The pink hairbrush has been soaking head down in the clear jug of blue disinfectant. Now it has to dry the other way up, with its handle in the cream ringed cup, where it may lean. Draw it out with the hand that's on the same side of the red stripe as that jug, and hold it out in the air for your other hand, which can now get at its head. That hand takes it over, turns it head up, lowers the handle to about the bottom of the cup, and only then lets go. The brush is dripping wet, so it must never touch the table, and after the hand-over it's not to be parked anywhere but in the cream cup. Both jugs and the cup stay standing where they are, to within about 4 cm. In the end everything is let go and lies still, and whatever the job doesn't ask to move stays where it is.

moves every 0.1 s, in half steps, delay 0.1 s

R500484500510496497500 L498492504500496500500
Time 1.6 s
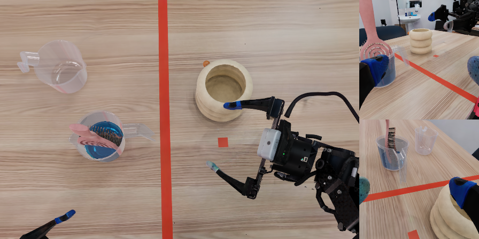C576 R513669290408520533531487594095e568629227 L464675245566480573575505434095e439634185

R502470502519492491500 L497484510498492500500
R504448502533486485500 L493474515496486500500
R506434504544482479500 L492468519496484500500
R507430509552480478500e541450515 L492462521496480498500
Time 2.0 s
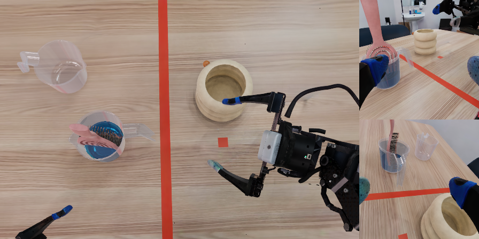C576 R513659290406521528520467592095e572626227 L464671248561483577579505439095e440631181

R509436511556478476500e537450519 L492458523496478498500
R510450507554476472500 L492462525494476498500e518478469
R508456507556476474500 L490466525494476498500e520482475
R506464506556476476500 L490474525494476500500
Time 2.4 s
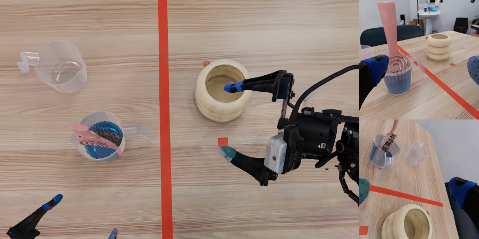C576 R514647291407528523496429570095e577618230 L463664254548486587588503452095e444628176

R506470506554476476500 L488478527496474500500
R504472506554476476500 L488482529496474498500
R504474506556476476500 L488486531494474498500
R504478506556476476500 L488490531496474500500
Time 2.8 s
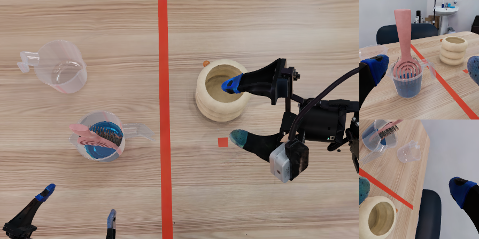C576 R514642291409535520474411537095e579614232 L461661259533491594594502467095e449627174

R504480506554476476500 L488490531496474500500e514502499
R504480506554476476500 L488492527496476498500e504502502
R504480506554476476500 L498490524496484498500
R506480506554476476500 L497494518498486500500
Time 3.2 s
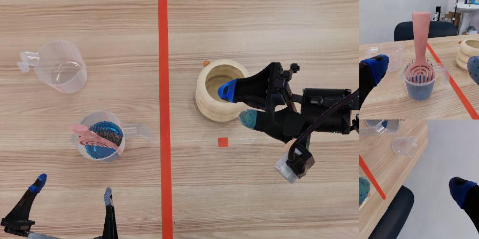C576 R514639291411542520458409502095e580612232 L459660263520495598598502480095e452627174

R505480508554476476500 L497492516500488498500
R505482508550480480500 L499496510500494496500e482502505
R503480510545482483500 L500496506e470502504
R503486508533486487500 L504498502
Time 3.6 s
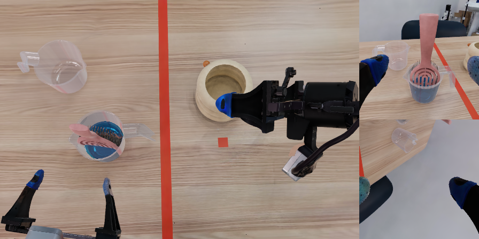C576 R515637290415548521447423463095e581610233 L459659265515495599599500485095e452627174

R501488508525492490500
R502492506514496495500
R500494502506498498500
R502496502
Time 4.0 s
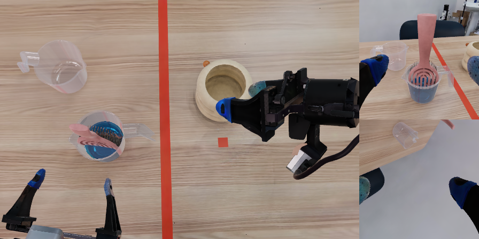C576 R515636291416549523446428456095e581609233 L459659265515495599599500485095e450627174

R502498502
R500498502
hold
hold
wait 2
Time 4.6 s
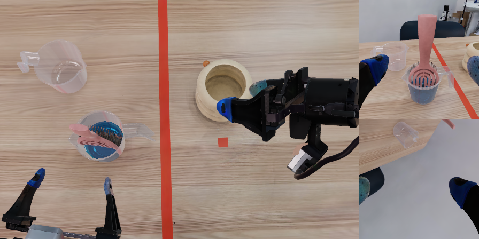C576 R515636291416549523446429455095e581609233 L459659266515495599599500485095e450629176

L502500520
L505498540
L509494563502502502486
L510494575502502502486e488542553
L509492567504500500473e486536549
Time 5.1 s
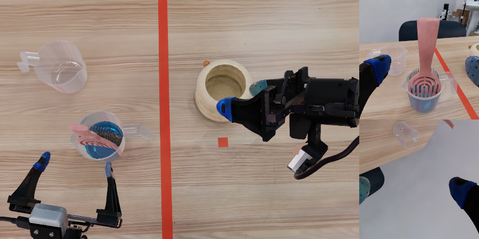C576 R515636291416549523446429455095e581609233 L461659277515495599599501485078e449633181

L508490551504502500480
L506496531502502500479
L503498518500500500488
L501502508500500500460
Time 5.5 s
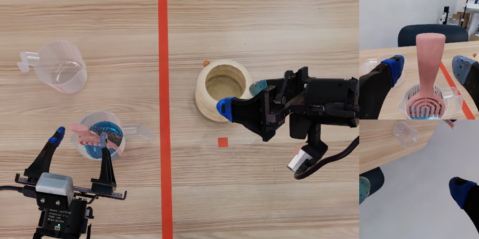C576 R515636291416549523446429455095e581609233 L461658283516494599599502484047e448637186

L502500502500500498460e492500503
L502502500498500498460
L502500498500502500474
L502502498500500500474
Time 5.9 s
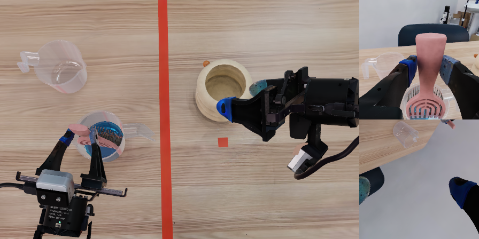C576 R515636291416549523446429455095e581609233 L461658283515494599599501485027e447637186

L502502500500500500474
L502486500
L500472500
L500440498
L498424496
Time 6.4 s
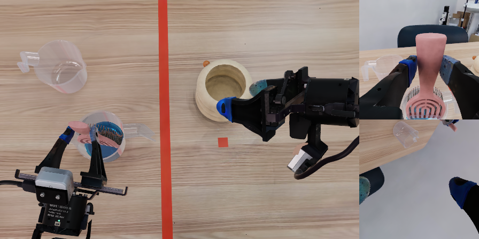C576 R515636291416549523446429455095e581609233 L462654283516496599599500484027e447636185

L498396494
L496384494
L513396515486504497490
L531416539470510494490
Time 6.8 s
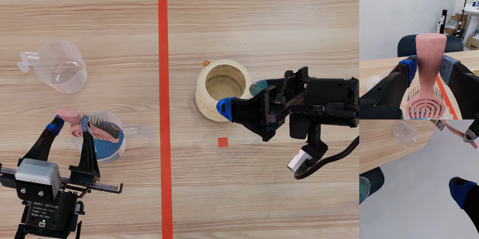C576 R515636291416549523446429455095e581609233 L463635283517502598599498483027e446637188

L550440560463514489490
L559454573463516487490
L562474579459516485490e509530693
L564480583457516483490e505500695
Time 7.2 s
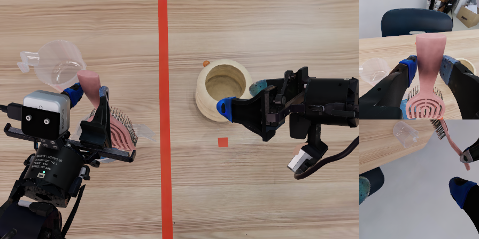C576 R515636291416549523446429455095e581609233 L474631295529538588595482476027e448643215

L570488586455520486490
L569490588453520486490
L570490584453518484490e515436646
L568492579453516484490e510422627
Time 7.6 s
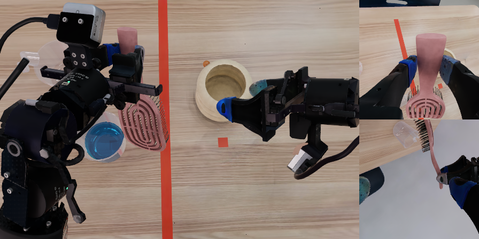C576 R515636291416549523446429455095e581609233 L486633310544563563589463475027e451636243

L555498570457516489490
L549494564463512489490
L545492546473512490490
L533490535481508492490e506436547
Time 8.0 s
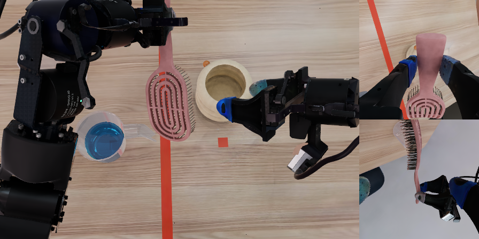C576 R515636291416549523446429455095e581609233 L494634321553574541585451478027e454625258

L521488520490504495490e494460528
L503492508
L494494506
L496498502
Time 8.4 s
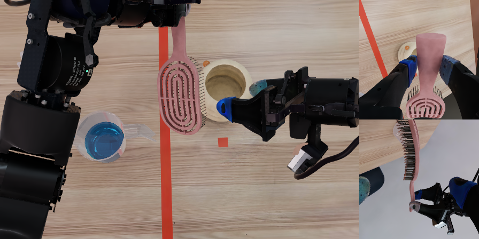C576 R515636291416549523446429455095e581609233 L496633322554575538584450478027e455620261

hold
hold
hold
hold
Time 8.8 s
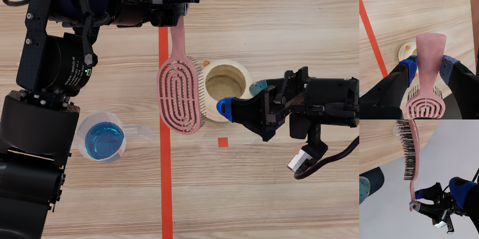C576 R515636291416549523446429455095e581610233 L496633322554575538584450478027e454620261

R486510503
R469520508
R447532510498500504500
R435540509
R429542511
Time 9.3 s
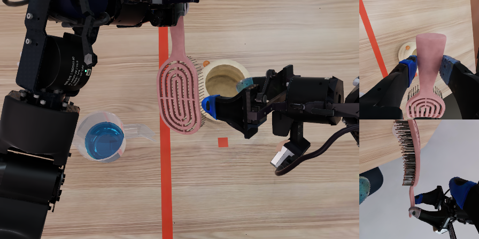C576 R506642294416549524446429455095e576615237 L496633322554575538584450478027e454620261

R427540512
R439532509498498504486
R453524506498498504486e480508527
R472518504498500502478e492494521
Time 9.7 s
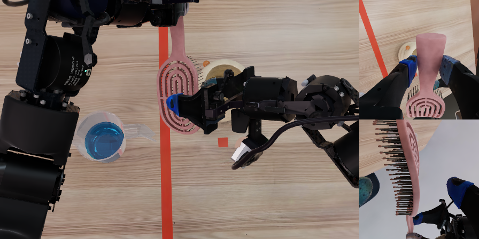C576 R496648296415547524447428455079e571619242 L496633323554575538584450478027e454620261

R486512503498498498485
R494504502500500500460
R496504500500500500460
R498506496498500500460
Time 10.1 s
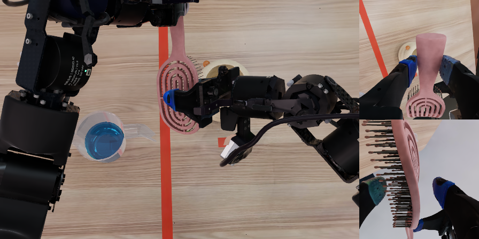C576 R495648297415547524447428455037e571619243 L496633323554575538584450478027e454620261

R498508496496500500463
R498506496496498500474
R498506494498498500474
R498504496498500500474
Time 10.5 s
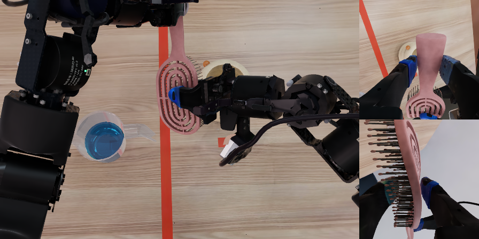C576 R495648297415547524447429454026e571619243 L496633323554575538584450479027e454620261

R500504496
R500504496
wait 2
L502500500500500500531
L502498500500500500531
L500500502500500500526
R500496502 L498500500500500500507
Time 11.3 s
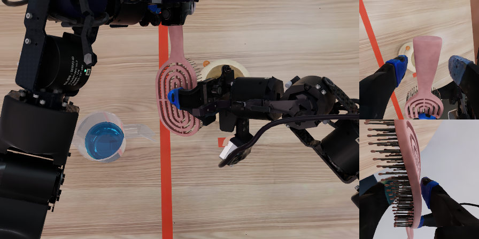C576 R494649296415548524447428455026e571619243 L496633323554574539584450479056e454620261

R500496502 L500502500
hold
hold
R502498502498502504490 L487484491500500500515
R504496504496504506490 L473466482500500500515
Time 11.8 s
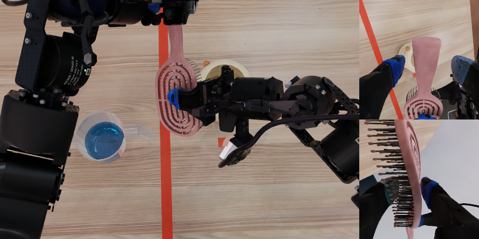C576 R494648296415547523447428455026e571619243 L496632322555575538584450478063e452619261

R507494509489508513490 L454446474504500500508
R511492511483512519490 L440436467508502501500e418482498
R517490513472520528490e505498492 L431446463526510504500e401496478
R519486516467524536490e505500490 L421468462539514511500
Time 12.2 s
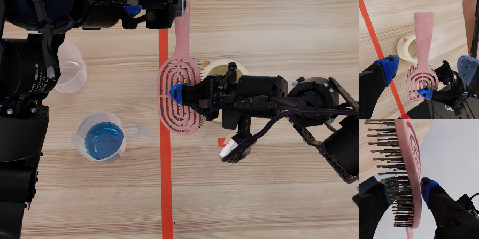C576 R496645298410536525458414472026e571620242 L486619314557570543582453467071e441620258

R527488520463526537490 L429492462541516509500
R529490520459528541490 L441506461540518507500
R528486522459530543490 L447514462540518507500e420522424
R527488520457530543490 L449518462540518505500e418514415
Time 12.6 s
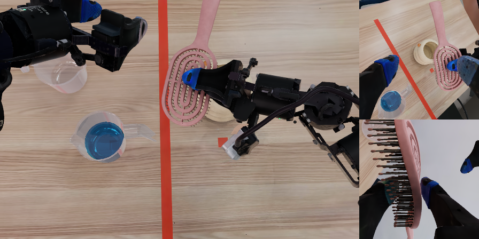C576 R501641303408517536484401505026e571621239 L476618307563555555576471442071e428624247

R525488518457528543490 L443524461537518511500
R525486520459528543490 L447524462535518509500
R525486520459528543490 L454520466532514506500
R527486520459530543490 L460522471526512506500
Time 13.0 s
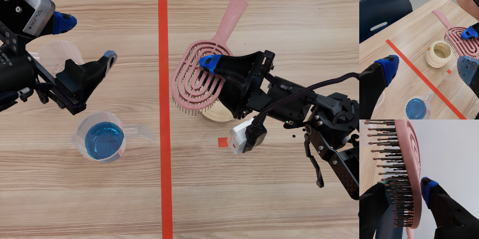C576 R506637307412504548513406531026e571623235 L468621302568544559569490428071e419626234

R525484518458528545490 L472518476520510506500
R521484516458528545490 L475516484514506503500
R521484518458528545490 L487510491506502502500
R521484516458528545490 L492508495
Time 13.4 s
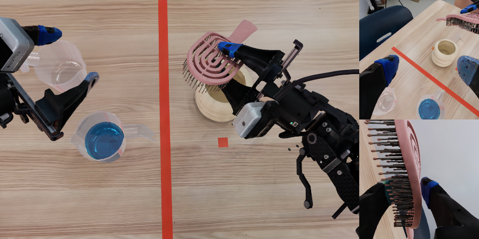C576 R513634313426494567552431551026e571626230 L464623298571538560565499424071e416627226

R523484516458528545490 L496504500
R521484516460526545490
R521484516460526545490
R521484516458526545490
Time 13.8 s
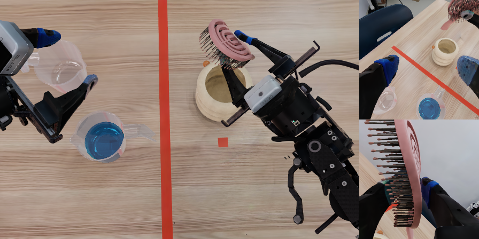C576 R519632317443496582578468553026e570628226 L464623298570538560565500424071e416627226

R519484514463524539490
R517484511469522536490
R511488509478516526490 Le490490497
R508490507484512521490 Le490490497
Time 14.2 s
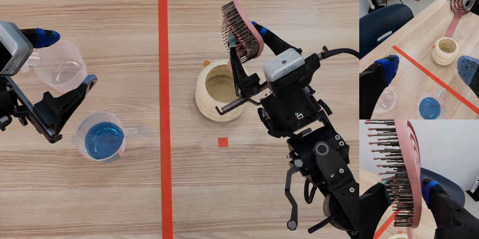C576 R522630319455502589589496545026e568630224 L463623298570538561565500424071e415627225

R504494504491506511490
hold
hold
hold
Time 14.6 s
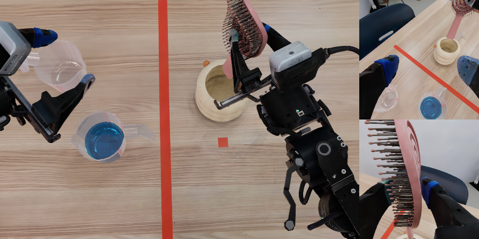C576 R522630319456503590590500544026e568630224 L463624298570539560565500424071e415626225

hold
hold
hold
R504518500500502498490
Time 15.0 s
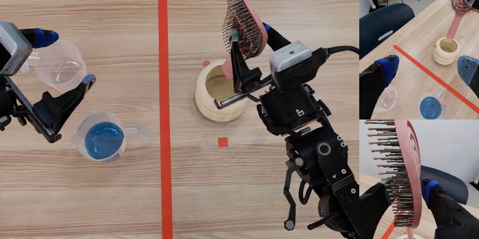C576 R522630319456503590590500544026e567631223 L463624298570539560565500424071e414626225

R508534501498504498490
R514562501496506498490
R514578499496504500490
R516586501494502502490
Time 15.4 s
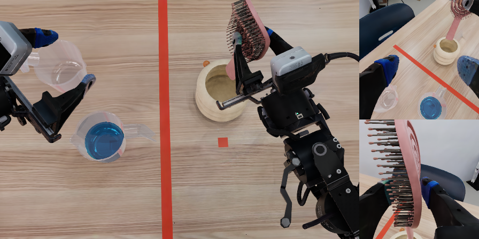C576 R525638320459502591591500541026e566632223 L463623298570539560565500424071e414626225

R516586503
R515582507
R515580507496500502490
R511560509
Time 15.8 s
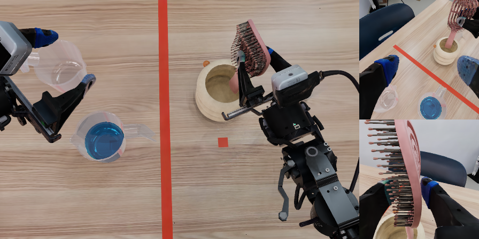C576 R530656321460505591592504540026e562635224 L463623298570539560565500424071e414626225

R507546509
R504532506
R504526504
R504518504
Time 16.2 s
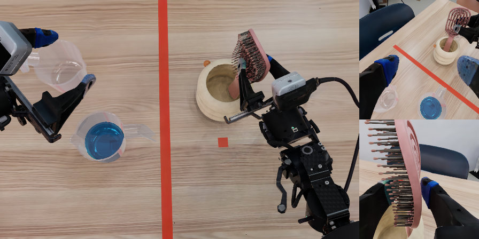C576 R530662321459505591591505540026e559636226 L463623298570539560565500424071e414626225

R502514504
R502506504
hold
hold
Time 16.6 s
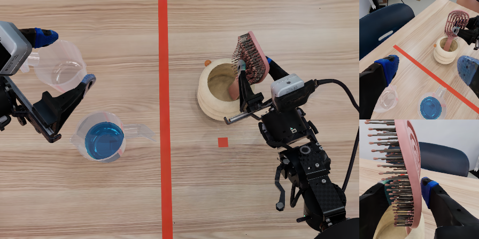C576 R530663322460505591591505540026e559636227 L463623298570539560565500424071e414626225

hold
R500500502502500498540
R500500500502500500540
R500500500500500500540
R498502498498498500524
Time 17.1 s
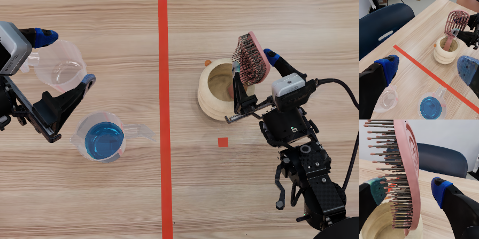C576 R531663322460504592592504540070e559636227 L463623298570539560565500424071e414626225

R498502498500498500509
hold
hold
hold
